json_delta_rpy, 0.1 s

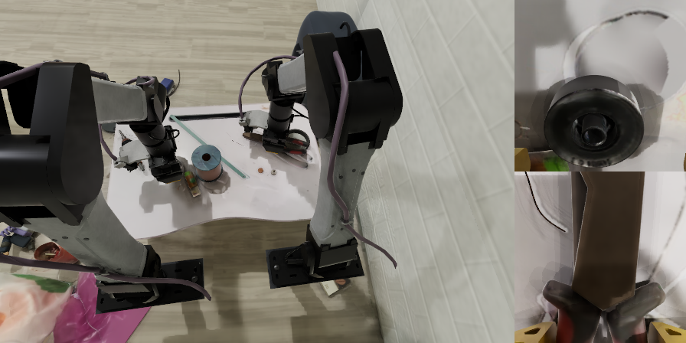R 354 -146 15, 0 -1 -100, 95 -33 0, 44. L 297 150 45, 3 -1 -100, 98 20 3, 77. Camera -22 -4 650, 40 -11 -91, -13 -99 7

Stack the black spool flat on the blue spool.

{"right": {"grip": 0.00}, "left": {"position": {"x": 0.2, "y": -0.4, "z": -2.8}, "rotation": {"roll": 0.0, "pitch": -0.2, "yaw": 0.3}, "grip": 0.83}}
